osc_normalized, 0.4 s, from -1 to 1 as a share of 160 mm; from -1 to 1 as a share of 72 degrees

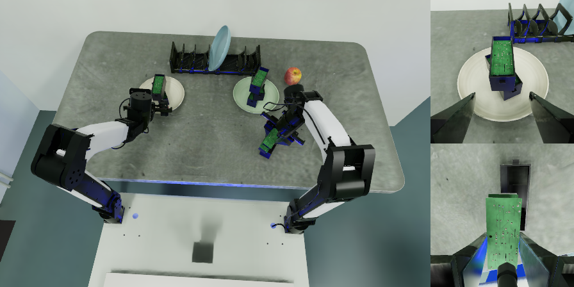R 274 -220 106, 5 26 -96, -50 -83 -25, 34. L 404 220 110, 85 0 -53, 0 -100 -1, 64. Camera -187 -29 920, 47 1 -89, 5 -100 2

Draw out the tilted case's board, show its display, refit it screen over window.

[-0.003, -0.001, 0.001, 0.000, 0.000, 0.000, 1.00, -0.002, 0.003, 0.002, 0.000, 0.000, 0.000, -0.47]
